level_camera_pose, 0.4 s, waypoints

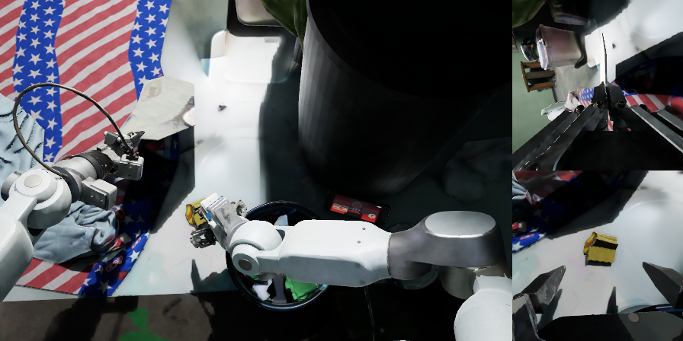R -110 1106 340, -37 82 44, 77 1 64, 101. L -248 931 476, 38 58 72, -21 81 -54, 2. Camera 1188, 0 92 39, 100 0 0
R473776335463582544577501564101 L438733369538558572479581446002

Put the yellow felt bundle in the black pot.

R466791343463582544577500563101 L438733369538558572479581446000
